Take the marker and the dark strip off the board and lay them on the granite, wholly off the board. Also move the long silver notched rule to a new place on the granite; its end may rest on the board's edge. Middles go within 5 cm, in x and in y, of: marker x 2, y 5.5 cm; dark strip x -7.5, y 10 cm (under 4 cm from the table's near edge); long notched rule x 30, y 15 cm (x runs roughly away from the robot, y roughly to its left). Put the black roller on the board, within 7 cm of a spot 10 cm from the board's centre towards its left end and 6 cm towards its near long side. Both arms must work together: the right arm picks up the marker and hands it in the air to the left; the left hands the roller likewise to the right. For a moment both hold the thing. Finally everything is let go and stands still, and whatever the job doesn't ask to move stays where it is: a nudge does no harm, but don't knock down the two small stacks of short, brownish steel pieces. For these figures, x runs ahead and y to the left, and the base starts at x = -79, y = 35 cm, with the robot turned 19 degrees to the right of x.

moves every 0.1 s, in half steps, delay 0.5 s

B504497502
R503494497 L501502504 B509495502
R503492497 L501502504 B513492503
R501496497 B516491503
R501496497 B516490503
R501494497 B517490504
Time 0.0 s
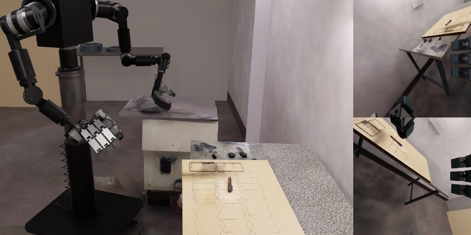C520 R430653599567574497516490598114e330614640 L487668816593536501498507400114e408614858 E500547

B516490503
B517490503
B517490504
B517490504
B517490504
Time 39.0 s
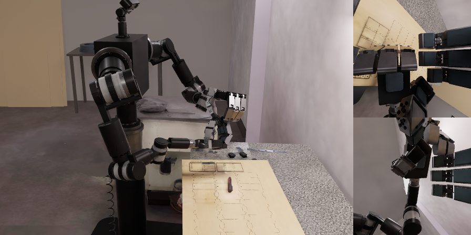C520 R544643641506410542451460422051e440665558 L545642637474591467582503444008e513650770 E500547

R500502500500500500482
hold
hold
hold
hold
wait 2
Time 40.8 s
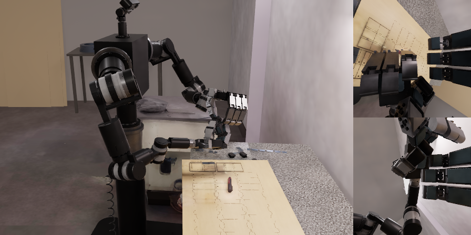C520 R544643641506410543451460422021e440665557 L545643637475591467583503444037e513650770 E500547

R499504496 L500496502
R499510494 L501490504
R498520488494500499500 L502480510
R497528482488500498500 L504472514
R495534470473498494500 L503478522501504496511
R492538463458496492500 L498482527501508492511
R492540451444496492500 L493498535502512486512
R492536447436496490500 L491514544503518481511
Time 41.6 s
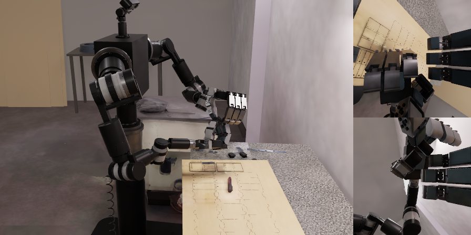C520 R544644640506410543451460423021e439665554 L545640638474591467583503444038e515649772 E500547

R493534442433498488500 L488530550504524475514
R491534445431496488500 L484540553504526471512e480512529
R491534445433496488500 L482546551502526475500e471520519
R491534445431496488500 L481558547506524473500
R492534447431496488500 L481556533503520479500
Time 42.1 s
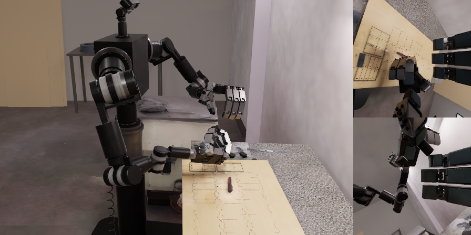C520 R541655630497439579449433446021e438662540 L543638646481594471576496436060e519645780 E500547

R490532447433496488500 L483562523502516486500
R491538457431496486500 L481568511503512491500
R493542465431496486500 L480570503501508492500
R490546475431496486500 L482572501501508494500e466528477
R491550483431496486500 L482574499501508496500e469526472
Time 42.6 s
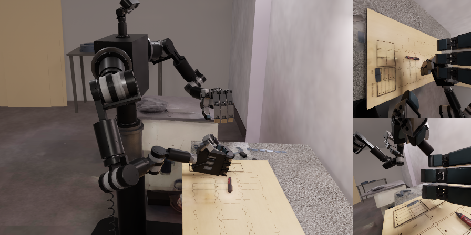C520 R538665616489503599441419496021e439657523 L539650658499597476557481420071e516646786 E500547

R492552489431496488500 L484574498501506494500
R491552493433496488500 L482572499501506494500
R491552493433496486500 L484570498499506494500
R491554493431494486500e482524553 L484566498499508496500
R491550495442494489500e472522553 L486556498502506498500
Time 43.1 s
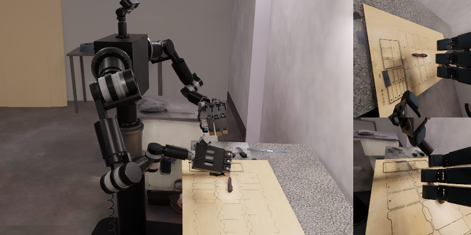C520 R535677607489567573431442543021e441655520 L535670660505597477549478415071e511650783 E500547

R490550500452496491500 L490546500502504498500
R494542499467498493500 L496532499
R496534501479498495500 L498522498
R498522500490500498500e471506521 L498512500
R500512502e465506520 L500508500
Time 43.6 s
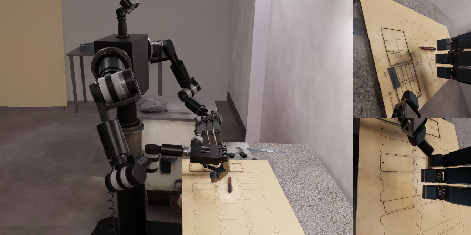C520 R534692604497598518423486563021e442660530 L531689660509597478543476413071e507653777 E500547

R498508500 L500504500
hold
hold
hold
R500516498 L507514491
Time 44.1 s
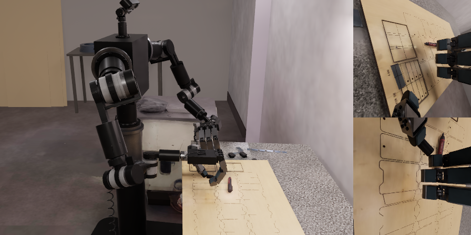C520 R533700604501600499423501563021e438662536 L531694660509597478542476412071e506654774 E500547

R500530498 L513528482
R502536498500500502500 L511540482
R502538498 L506550487
R500524498e481502511 L503542493
R500512500e477502512 L499528496
R498500500500500500528 L498516498
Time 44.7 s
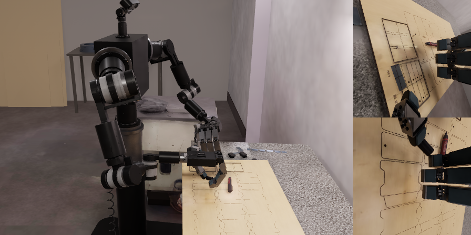C520 R532704604500600500422500563021e437662537 L533697658509597478542476413071e506654770 E500547

R500490500500500500528 L500510498
R500494500500500500506 L503506493500496500500
L504502489500494498500
R500488500 L509504480500484498500
R500474500 L516504471500474500500
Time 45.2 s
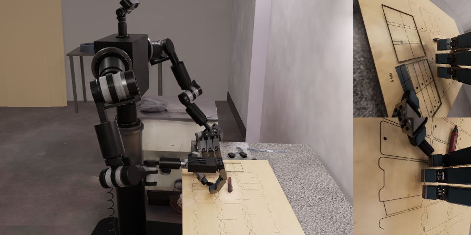C520 R533709604500600500422500563040e435663539 L533706656509597477542475413071e507653760 E500547

R514462496500490498500 L518504471500468502500
R527454494499480496500 L522504470502464500500
R552464486497462492500 L524506474502462502500
R572476481495448491500e567454393 L529504475500462502500
R577488472492448489500e578442399 L522506483500472500500
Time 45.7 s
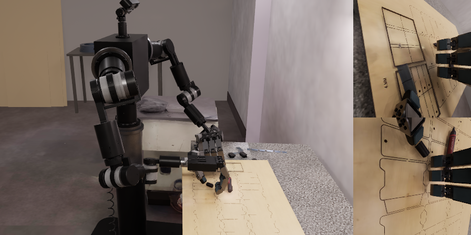C520 R533705604500600500422500563047e436661535 L536707652512597478552475418071e502655759 E500547

R575494474492448487500 L514504488500480500500
R557506475490464489500 L507502493500490502500e473504480
R539516478491480491500 Le486502488
R517518491495490495500e512496500
R507514495e488512512
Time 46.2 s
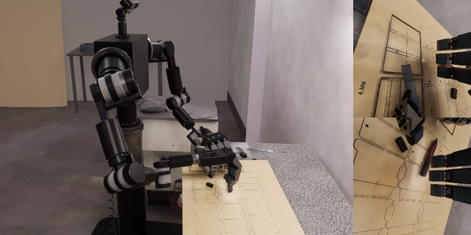C520 R546697603506600502405505530047e447654519 L543707644518597482575475439071e488660758 E500547

R500510498
R498504500
hold
hold
R504516497 L490500503500494500500
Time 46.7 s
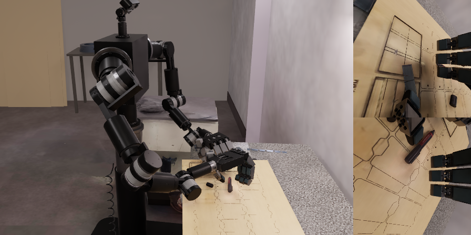C520 R555699599512599499401512511047e460646510 L544707643518597483578475443071e483660754 E500547

R508530497500504500500 L481500505500490500500
R510536497500504500490 L466504513500468500500
R508538499500502500490 L459502521500446500500
R504528499e485520523 L449504524499436506500
R500512502e479518520 L451504524499430506500
R500512498500500500490 L460502516497444505500
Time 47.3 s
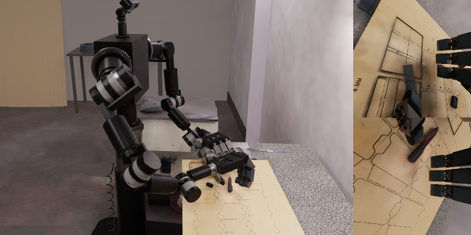C520 R556704598511599498401512513047e459647511 L543707644520597485580475446071e474659752 E500547

R500510500500500500490 L469500509495460505500
R502506500500500500486 L487492506498480502500
R500506500500500500484 L496480499
Re483510511 L496470499500514502500
Re481512511 L495460497500528502500
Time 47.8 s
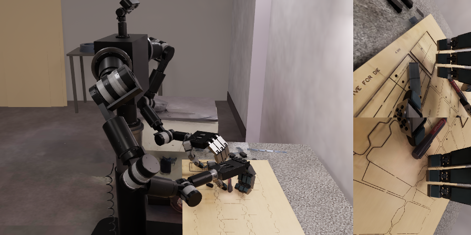C520 R557710598511599499402511514025e458651516 L533707650526597498597474496071e442651737 E500547

L494468499502548498500
L491474497502564498500
R500488500 L494480501503568495500
R500478500 L496478501503570493500
R500462500 L500478500503570493500
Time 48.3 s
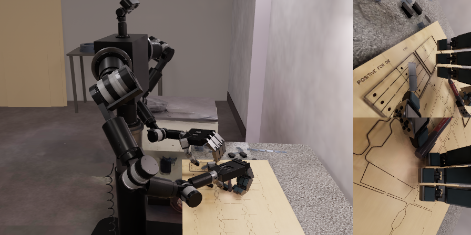C520 R557711598512599499402512514008e457652517 L531701651523597497597477495071e441649739 E500547

R500450498 L502474498501570494500
R499460496 L502482498499558496500
R501472496 L504492497499544496500e596472469
R502486498 L501502496500524498500e542486471
L502506498500508498500
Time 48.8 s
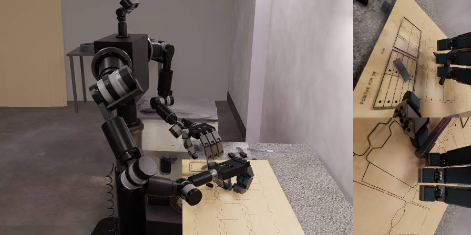C520 R557705598511599498402511513008e455651516 L525694648514597482570477432071e475661768 E500547

hold
hold
hold
hold
hold
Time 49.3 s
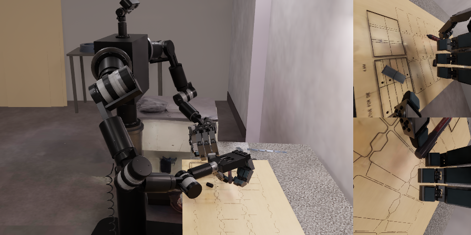C520 R557700597511599499402511514008e454650514 L526694648511597478548476416071e500657769 E500547

hold
L513512490
L527524480500502500500
L529540477
L525552480498504500500
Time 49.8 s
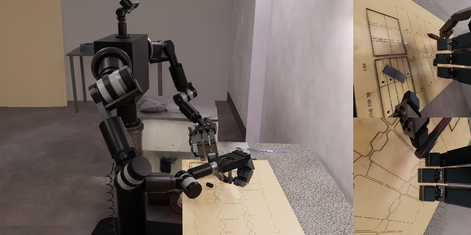C520 R557700597511599498402512514008e453650514 L526694648511597478548476416071e501656766 E500547

L512544488
L503530493
L500520498
L500512500
L502508510502494500500
L503502520502488498500
